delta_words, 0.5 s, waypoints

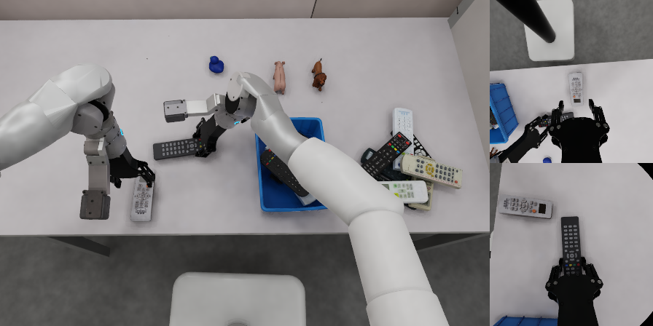R -92 823 371, -48 87 -8, -16 1 99, 46. L -221 738 238, 5 98 -17, -100 5 -1, 63. Camera 849, 3 93 36, 100 -3 0

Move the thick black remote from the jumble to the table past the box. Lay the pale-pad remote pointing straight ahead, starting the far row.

R up 26 away 1 tipaway 0 open 14 L right 5 up 5 away 7 tipaway 1 ccw 5 open 1
